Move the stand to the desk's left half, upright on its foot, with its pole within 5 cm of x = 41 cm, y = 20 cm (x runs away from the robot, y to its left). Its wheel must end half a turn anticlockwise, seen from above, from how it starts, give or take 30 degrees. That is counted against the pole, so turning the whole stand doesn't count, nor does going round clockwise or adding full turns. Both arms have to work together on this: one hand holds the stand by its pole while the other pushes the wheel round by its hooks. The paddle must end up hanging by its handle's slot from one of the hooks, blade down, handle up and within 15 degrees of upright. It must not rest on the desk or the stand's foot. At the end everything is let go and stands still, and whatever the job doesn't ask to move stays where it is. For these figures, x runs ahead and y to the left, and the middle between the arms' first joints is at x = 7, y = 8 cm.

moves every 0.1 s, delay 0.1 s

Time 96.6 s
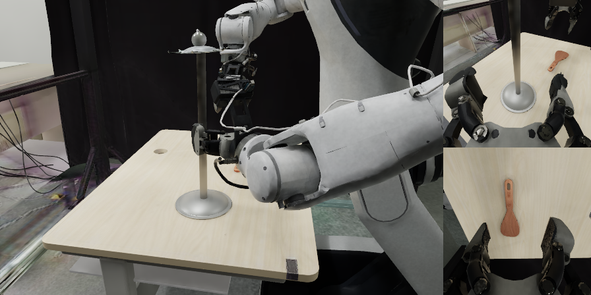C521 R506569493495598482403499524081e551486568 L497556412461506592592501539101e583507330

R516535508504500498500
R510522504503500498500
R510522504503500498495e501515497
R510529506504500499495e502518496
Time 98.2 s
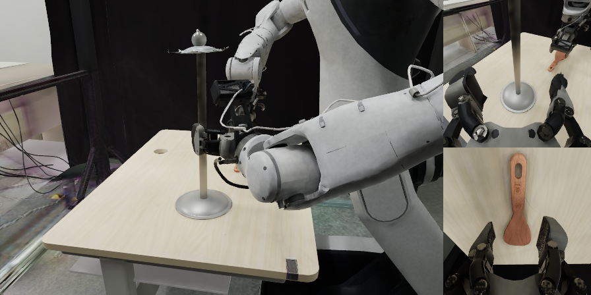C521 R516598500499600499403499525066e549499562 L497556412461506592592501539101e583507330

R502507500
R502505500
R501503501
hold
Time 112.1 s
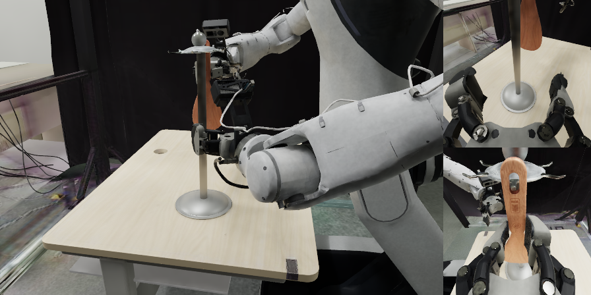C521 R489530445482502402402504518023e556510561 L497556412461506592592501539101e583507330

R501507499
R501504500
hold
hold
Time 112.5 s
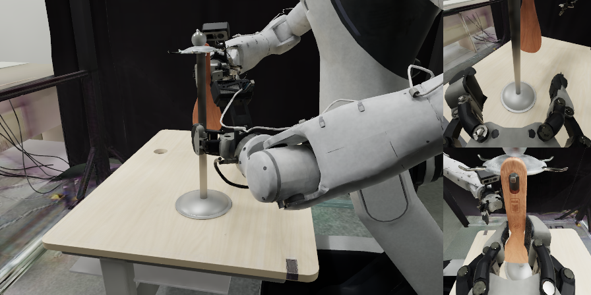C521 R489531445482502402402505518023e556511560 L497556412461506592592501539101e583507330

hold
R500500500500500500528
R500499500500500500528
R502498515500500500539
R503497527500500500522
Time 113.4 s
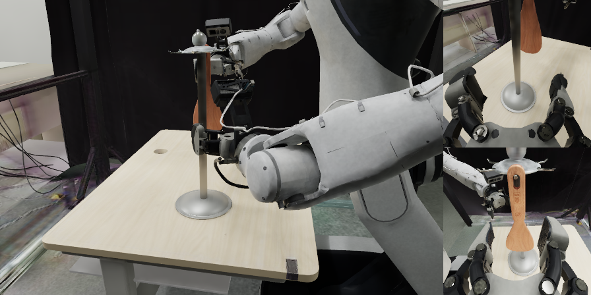C521 R491527456482502402402506518073e561506566 L497556412461506592592501539101e583507330

R500491507
hold
hold
hold
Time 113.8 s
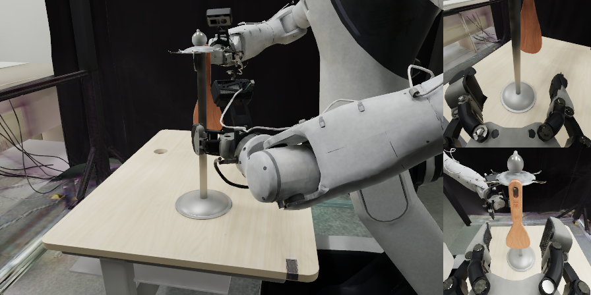C521 R491523460482502402402505518077e564503569 L497556412461506592592501539101e583507330

hold
hold
hold
hold
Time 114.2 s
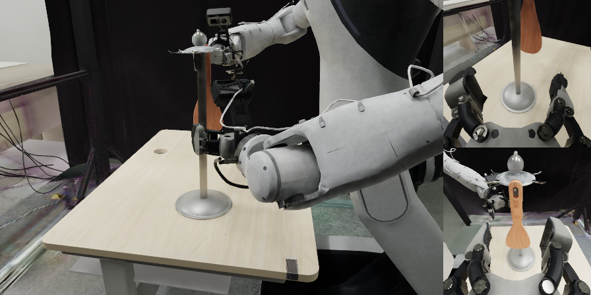C521 R491522460482502402402504518077e564503569 L497556412461506592592501539101e583507330

hold
hold
hold
hold
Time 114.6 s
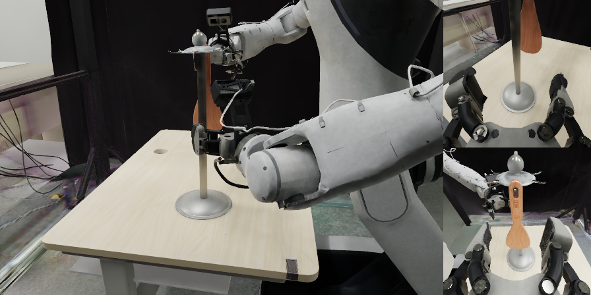C521 R491522460482502402402504518077e564503569 L497556412461506592592501539101e583507330

hold
hold
hold
hold
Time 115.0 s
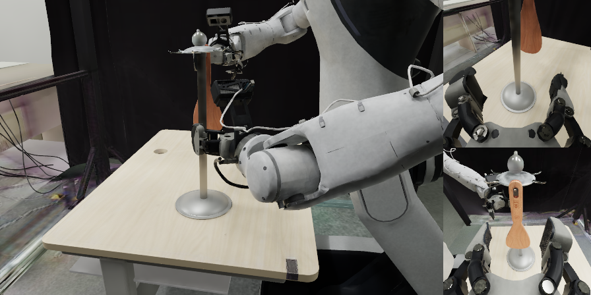C521 R491522460482502402402504518077e564503569 L497556412461506592592501539101e583507330

done
